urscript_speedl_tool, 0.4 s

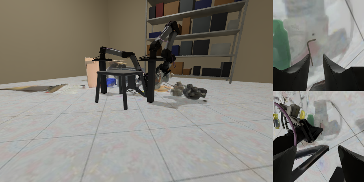R 258 126 1243, -11 74 67, 74 51 -44, 80. L 146 337 1295, 49 85 20, 81 -35 -47, 24. Camera 366, 0 24 97, 100 -1 0

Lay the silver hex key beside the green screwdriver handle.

speedl(in_tool([0.000, 0.000, 0.000, 0.00, 0.00, 0.00]), a=5) # right
rq_move(19) # right
speedl(in_tool([0.025, 0.033, -0.043, -0.05, 0.01, -0.02]), a=5) # left
rq_move(184) # left
